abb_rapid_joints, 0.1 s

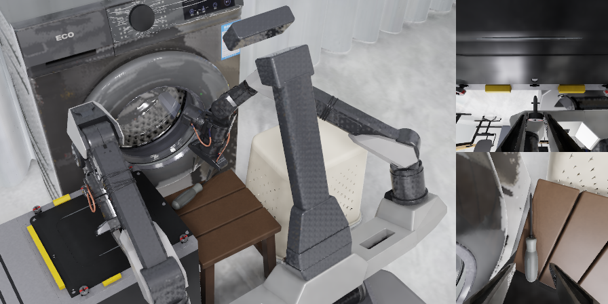R joints 38 144 -116 28 -6 104, 406 1 348, 13 26 -96, -94 -28 -20, 42. L joints -4 124 -77 68 -3 -2, 193 313 442, -75 -1 -66, 1 -100 0, 17. Camera -581 575 1467, 61 -42 -67, -56 -83 0
T_ROB_R: MoveAbsJ [37.7,144.4,-115.8,27.6,-5.5,104.4], vmax, fine, tool0;
T_ROB_R: g_MoveTo 41.6;
T_ROB_L: MoveAbsJ [-4.3,124.0,-76.7,68.0,-2.6,-2.2], vmax, fine, tool0;
T_ROB_L: g_MoveTo 16.5;

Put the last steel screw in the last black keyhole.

T_ROB_R: MoveAbsJ [37.8,145.3,-116.3,26.7,-5.7,104.5], vmax, fine, tool0;
T_ROB_R: g_MoveTo 42.4;
T_ROB_L: MoveAbsJ [-4.2,124.6,-76.7,67.2,-2.5,-2.1], vmax, fine, tool0;
T_ROB_L: g_MoveTo 0.0;
